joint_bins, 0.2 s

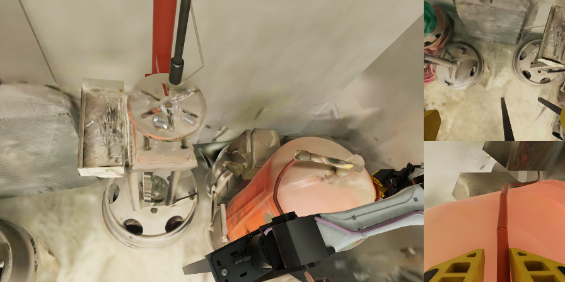R joints -100 162 123 -57 -36 -24, 12 -716 -105, 59 -1 -81, -79 -21 -57, 19. L joints 13 78 99 -83 5 10, 280 278 316, 47 2 -88, 2 -100 -1, 94. Camera 48 -12 567, 33 -36 -87, -42 -88 21

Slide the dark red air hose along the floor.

126 136 140 118 121 130 50 128 128 128 128 128 128 255
